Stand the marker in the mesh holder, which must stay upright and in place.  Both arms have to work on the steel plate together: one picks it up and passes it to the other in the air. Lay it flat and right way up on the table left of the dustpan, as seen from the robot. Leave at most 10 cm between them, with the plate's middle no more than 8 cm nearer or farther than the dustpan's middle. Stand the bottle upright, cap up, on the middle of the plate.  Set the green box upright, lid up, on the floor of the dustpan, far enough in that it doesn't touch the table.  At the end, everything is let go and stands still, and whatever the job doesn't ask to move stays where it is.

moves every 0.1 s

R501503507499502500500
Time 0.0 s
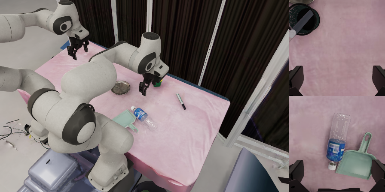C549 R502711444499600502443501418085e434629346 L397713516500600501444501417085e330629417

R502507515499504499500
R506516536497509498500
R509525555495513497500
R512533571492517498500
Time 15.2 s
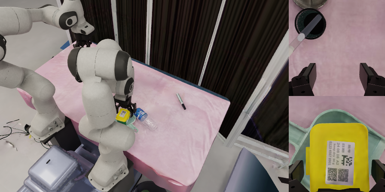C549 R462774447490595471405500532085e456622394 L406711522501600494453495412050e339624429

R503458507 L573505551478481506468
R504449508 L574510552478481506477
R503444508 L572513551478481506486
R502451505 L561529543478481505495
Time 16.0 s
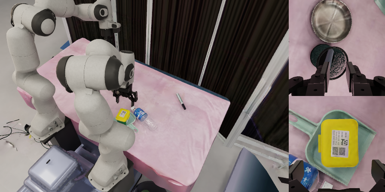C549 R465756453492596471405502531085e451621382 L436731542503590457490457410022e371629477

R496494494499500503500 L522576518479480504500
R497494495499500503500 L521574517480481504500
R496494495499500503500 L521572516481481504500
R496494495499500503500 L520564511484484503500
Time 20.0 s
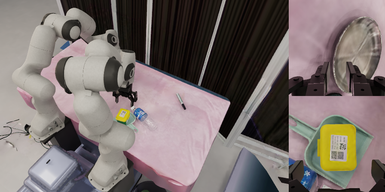C549 R464754452490595470405500531085e450620380 L448780536514574435518433428022e387653502

L501508493
L501507493
L501506493
L501505494
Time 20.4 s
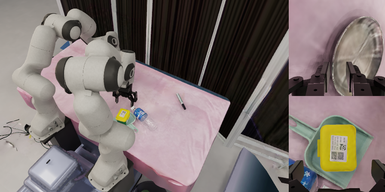C549 R464754451490595470405500531085e450620380 L448782533514574435519433428022e388653502

L501504495
L501504496
L500503497
L500502498
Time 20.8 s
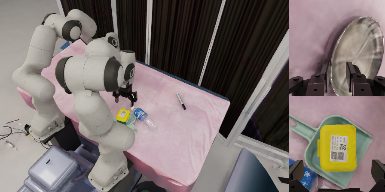C549 R464754451490595470405500531085e450620380 L448783532514574435519433428022e388653502

hold
hold
hold
L500500500500502499478
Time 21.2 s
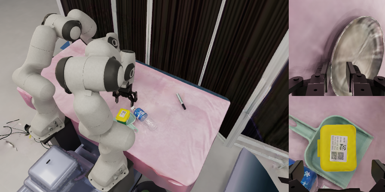C549 R464754451490595470405500531085e450620380 L448783532514574435518433428021e388653502

L500501500500501499478
L500500500500501500481
L499500501500501500490
L499500501500501500494
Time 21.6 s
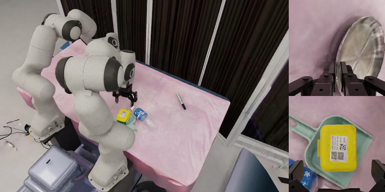C549 R464754451490595470405500531085e450620380 L449783532514574435517433428006e388653502

L499500500500501500494
L499494500500501500494
L499488501
L499474502495500499494
L499460502490500498494
L497446504484499497494
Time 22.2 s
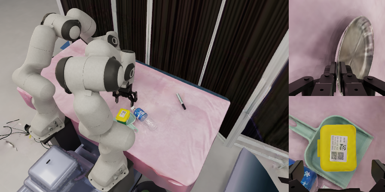C549 R464754451490595470405500531085e450620380 L449778531515571431515429431004e387653502

L495439507481498496495
R500495505502500503460 L492433507481494496500
R499490509504500506460 L490429504482491496500
R499476521507498514460 L487422497486486497500
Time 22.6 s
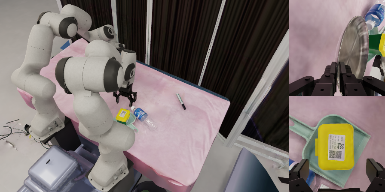C549 R463753453486595472405496532068e450620379 L448761533523557421514418445004e381650502

R500464532511497521464 L485416491489483499496
R500451541513496528473 L481410483493480501496
R500444545514495532482 L477406477495477502496
R499441547514494533491 L469414468497475502496
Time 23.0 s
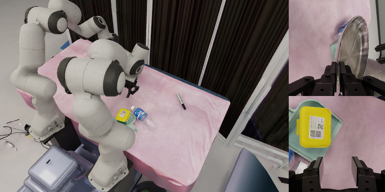C549 R463741464462591487410466528036e452620377 L445738532540551424522414454004e372638493

R499441549514493534500 L461423461498474502496
R499444550514493534500 L447448450498474502496
R500447551514492535500 L438469442499473503496
R501452550513492534500 L432485435499472503496
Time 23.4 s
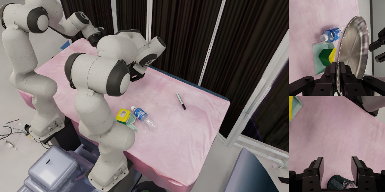C549 R461722477434575501426434515036e457621381 L432724522556550435532414461004e360625471

R502456549512492533500 L431492432499471502496
R499469542510493527500 L439493438500474501496
R494481534508493521500 L448492446500477501496
R487496522504494514500 L468490463501484501496
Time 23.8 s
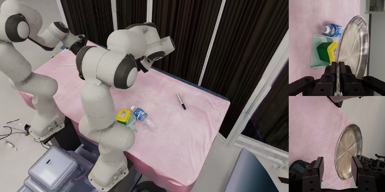C549 R459713488417556506445417504036e462622391 L414724507569550448540413470004e349620446

R482505513501495508500 L484490478501490501496
R483507507500496505500 L495490490500494501496
R484506505500496503500 L499491496499496501496
R490504503500497502500 L500493500499497501496
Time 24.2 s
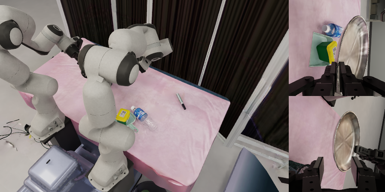C549 R455714490414551505449414502036e463623394 L412723502572551453542414471004e346621436

R495504502500497501500 L499493500
R498504501 L499493500
R498504501 L499493500
R498504501 L499493500
R498504501 L500493500
R498504501 L500493499
R499504501 L500492499
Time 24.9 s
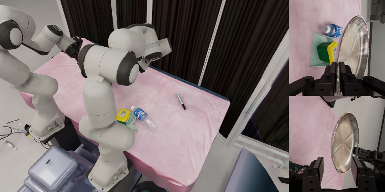C549 R454714490414551504449414501036e463623395 L412724503572551453542414471004e346621436

R500503502 L499492499
R502501502 L499492500
R503499502 L500492500
R503497502 L500492500
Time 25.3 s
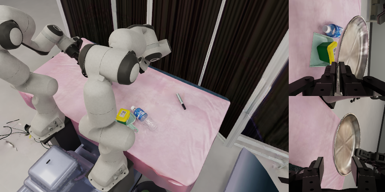C549 R453716490414551503449414501036e463623396 L412724503572551453542414471004e346621436

R503496502 L499492500
R503497502 L499492500
R503497501 L499492500
R503498501 L499492500
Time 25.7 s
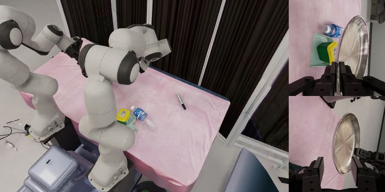C549 R453715490414551503449414501036e463623396 L412724503572551453542414471004e346621435

R503498501 L499492500
R503498501 L499493499
R503498501 L499494499
R503498501 L499496498
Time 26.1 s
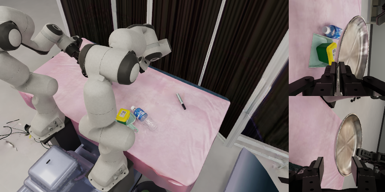C549 R454715491414551504449414501036e463623396 L412722503572552454544414472004e346622434

R502498500 L499498498
L499499498
L499499498
R499499498 L499499498
R499499498 L499499498
L499499498
L499499498
R497501499
R494503500
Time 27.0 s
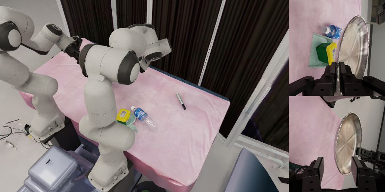C549 R454715491414551503449414501036e463624396 L412722503572552454544414473004e346622434

R485509501
R478513502499500501500
R480513502
R480514502
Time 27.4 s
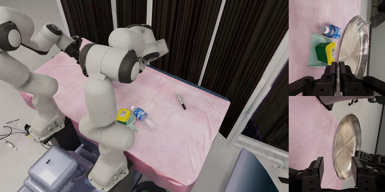C549 R449717491413549500451413501036e463624398 L412722502573551454543414473004e345622433

R482515502
R482514502501503499500
R485512501502503499500
R487511501502503499500
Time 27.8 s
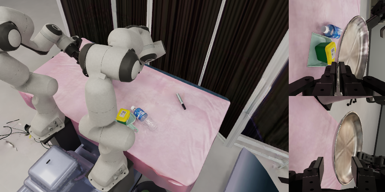C549 R445719492412548500452412501036e463624399 L411722502573551454543414473004e345622433

R488511500502503498500
R488511500502503498500
R488511500502503498500
R489510500501503498500
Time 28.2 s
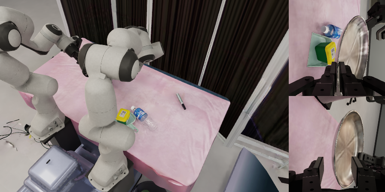C549 R443720492412548501452412501036e463624399 L411722502573551454543414473004e345622433

R489510499501502498500
R492508499501502498500
R494508500502503498500
R495507500502503498464
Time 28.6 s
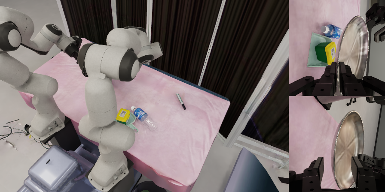C549 R442721492412548500452412501034e462624399 L411722502573551454543414473004e345622433

R495507500502503498464
R495507500501503498468
R496507500501503498476
R496506500501503498485
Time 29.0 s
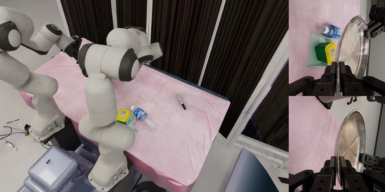C549 R442722492412548501452412501005e462624399 L411721502573551454543414473004e345622433

R495505499501502499494
R495505499
R495505499
R495505499
R495505499
R495504499
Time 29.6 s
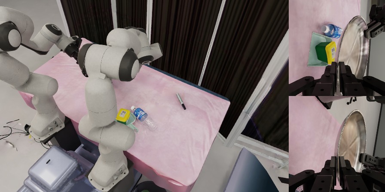C549 R441722492412548501452412501004e462624399 L411722502572551454544414473004e345622433

R496503500
R497502500 L503499501
R498501500 L503499501
R498501500 L503499501
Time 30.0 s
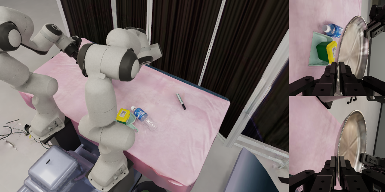C549 R441722492412548502452412501004e462624399 L411722502572552454544414473004e345622433

R498501500 L503499501
R498501500 L503499501
L503499501
L503499501
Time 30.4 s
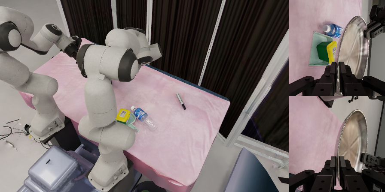C549 R441723492413549503451413501004e462624398 L411722502572552454544414473004e345622433

L503499501
L503499501
L503499501
L503499501
L503498501500500499526
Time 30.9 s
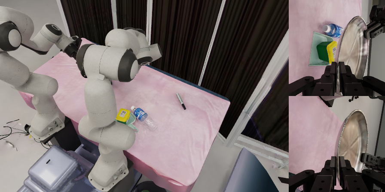C549 R441723492413549503451413501004e461624398 L411722503572552454544414473005e345622433

L503498500500500499526
L503498500500500499524
L500500500500501500515
R504498499 L494499502500501501507
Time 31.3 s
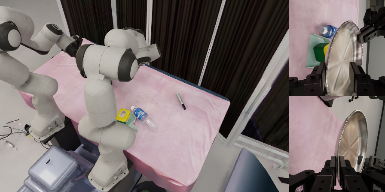C549 R439723492413549503451413501004e461624398 L412721503573550454542414473030e345622434

R506498500 L489498505
R506498500 L480492510
R506498499 L472485514
R505510495500495498496 L463476519
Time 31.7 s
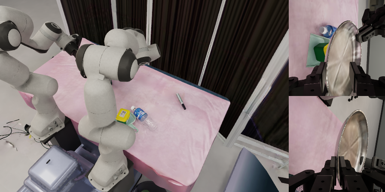C549 R439723492413549504451413501004e461624398 L410718504573550454542414472030e345622434

R504521490500491497496 L457469522
R502544481501483495496 L461471520
R499563475502475494496 L466478515499499503500
R496576473503471493496 L475490508499500504500
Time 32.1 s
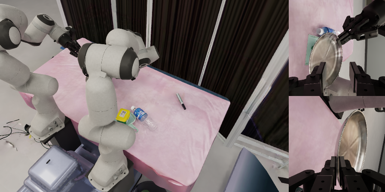C549 R439734486416554492447416495004e462626403 L403709510574549454540413472030e344622433

R495582474503468493496 L481499502498500504500
R496580477504469494496 L484504499498500504500
R498577480504470495496 L485506498498500504500
R501568488503477497496 L485507499499500504500
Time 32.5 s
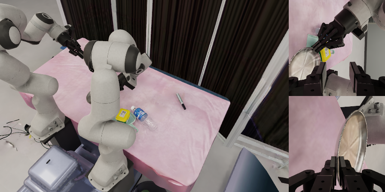C549 R436757477426560471443420480004e464632416 L402707511574549454540413472030e344622433

R503560495503483498496 L485507499499500504500
R505552501503489500496 L485507499499500504500
R506546504502492501496 L485507499499500504500
R506538505502494502496 L485507499499500504500
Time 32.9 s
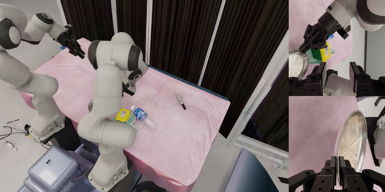C549 R436773475430562465444421475004e465638425 L402707511574549454540413472030e344622433

R506532505502495502496 L485507499499500504500
R505523506502495502496 L487506500499499503500
R504516506502495502496 L491503500
R504509506503496502496 L496502500
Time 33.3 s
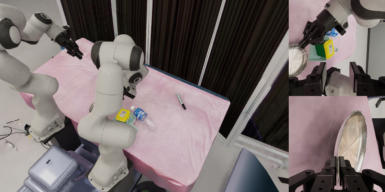C549 R437779475430561464444421475004e466642430 L399709511573551454543414472030e344622433

R504505506503496502496 L499501499
R504503505503496502496
R503502505502496502496
R503502504502496502496
R503502504502496502496
R503502503502496502496
R504502503502496502496
R504502503502496502496
R504502503502496502496
R504502503502496502496
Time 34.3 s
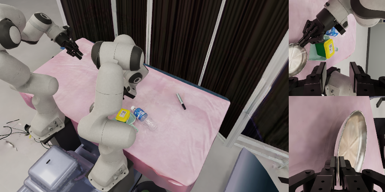C549 R437780476430562464444421474004e466643431 L399709511573551454543414473030e344622433

R504502503502496502496
R503502503501497501496
R502502502
hold
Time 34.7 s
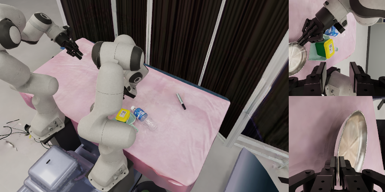C549 R437781476431562464445422471004e466644431 L399709511573551454543414473030e344622433

hold
hold
hold
hold
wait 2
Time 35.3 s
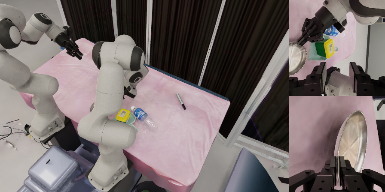C549 R437781477431562463445421471004e467644432 L399709510573551454543414473030e344622433

R501499499
R501499499
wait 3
R500500499
R500501499
R500502499
R500504499
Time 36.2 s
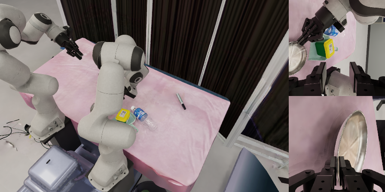C549 R438781476430561463446421471004e467644432 L399709510573551454543414473030e344622433

R500504499500500500524
R500504499500500500524
R500503499500500500522
R500502501501500500513
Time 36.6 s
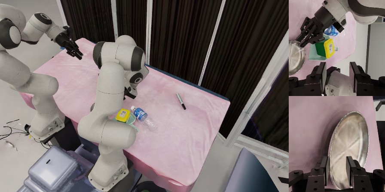C549 R438782476430561462446421471026e467645432 L399709510573551454543414473030e344622433

R500500502501500500505
hold
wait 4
R503498502
R507496504
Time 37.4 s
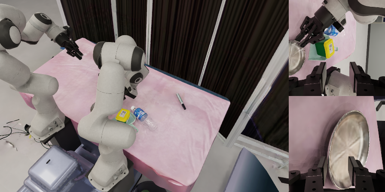C549 R438782477430561463446421471028e468645432 L399709510573551454543414473030e344622433

R514488508
R521480511
R524464512
R526449511
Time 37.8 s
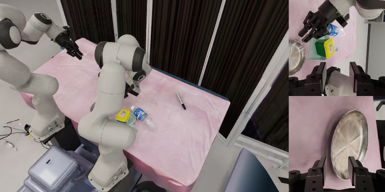C549 R443777480430561463447421469028e469644431 L399709510573551454543414473030e344622433

R533445511498501496500
R540446511498502492500
R555460511497502486514
R567474512497502481514
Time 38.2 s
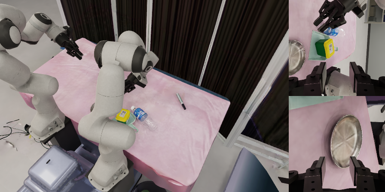C549 R457765484435567463441426468036e470640426 L399709510573551454543414473030e344622433

R576486512496503478510
R579492513496503477500
R580495515496503477500
R581497518496503476500
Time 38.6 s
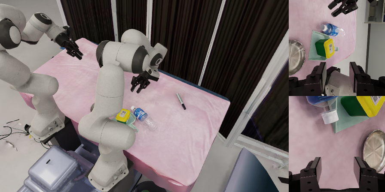C549 R483762487452579462426440469042e472639425 L399709510573551454543414473030e344622433

R581500521496503476500
R582502523497503476500
R582503524498503475500
R583504525498503475500
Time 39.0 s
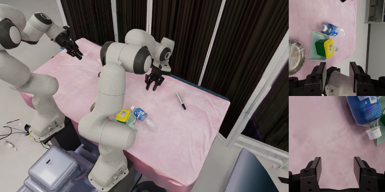C549 R508761491471587461414459471042e475643428 L399709510573551454543414473030e344622433

R584503526498504475500
R584502527499504475500
R584503528499503474500
R583503528499503474500
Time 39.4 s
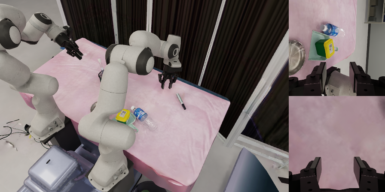C549 R534762495492591459406480473042e478649433 L399709510573551454543414473030e344622433

R571507525500502478500
R560512523500502481500
R541520517500502486500
R527525512501502490500
